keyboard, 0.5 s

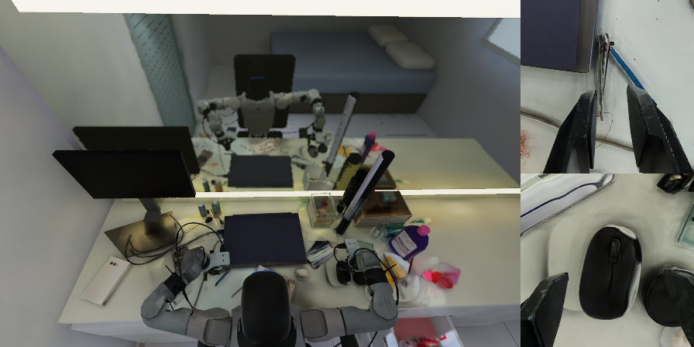R 368 936 316, -2 97 25, 100 0 8, 69. L -154 948 298, 35 94 4, 17 -2 -99, 19. Camera 995, 1 76 65, 100 -2 0

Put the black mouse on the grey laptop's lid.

R> x1 L> d1 x1
